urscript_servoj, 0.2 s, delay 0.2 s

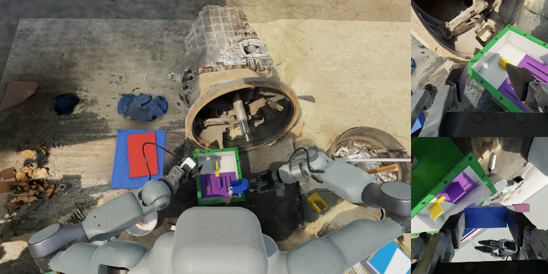R joints 9 29 -90 87 -108 3 51, 325 -137 260, -16 82 -55, -82 20 53, 52. L joints 48 -34 26 -122 -49 32 -21, 421 70 290, 62 -43 -66, -64 -76 -12, 52. Camera 7 17 1583, 38 1 -93, 2 -100 -1
servoj([0.1654, 0.5115, -1.5663, 1.5252, -1.8932, 0.0555, 0.8943]) # right
rq_move(124) # right
servoj([0.8320, -0.6004, 0.4559, -2.1209, -0.8495, 0.5658, -0.3669]) # left
rq_move(123) # left

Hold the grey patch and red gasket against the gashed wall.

servoj([0.1929, 0.4904, -1.5746, 1.5641, -1.9643, 0.0446, 0.8770]) # right
rq_move(226) # right
servoj([0.7195, -0.6139, 0.4813, -2.1147, -1.0291, 0.6631, -0.4851]) # left
rq_move(126) # left
